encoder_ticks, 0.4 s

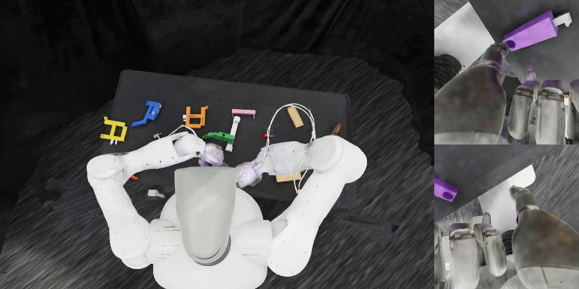R joints 122 -28 -74 118 -131 -37 14, 229 -132 107, -1 1 -100, 18 -98 -1, 52, tips -51 -66 201, -49 -128 202, -24 -78 98, -3 -82 92, 18 -87 80. L joints 71 -38 -10 98 -124 12 31, 301 -11 78, -21 -9 -97, 27 -96 3, 52, tips -50 63 200, -49 125 200, -25 75 101, -5 78 96, 15 80 86. Camera 42 -27 1288, 30 1 -96, 2 -100 -1
3433,1724,1211,3389,561,1622,2211,52,-51,-66,201,-49,-128,202,-24,-78,98,-3,-82,92,18,-87,80,2860,1620,1930,3158,634,2184,2400,52,-50,63,200,-49,125,200,-25,75,101,-5,78,96,15,80,86

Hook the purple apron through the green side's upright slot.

3433,1724,1211,3389,561,1622,2211,55,-51,-66,201,-48,-127,202,-24,-78,98,-3,-82,92,18,-87,80,2885,1636,1887,3157,633,2166,2394,55,-50,63,200,-49,125,200,-25,75,101,-5,78,96,15,81,86
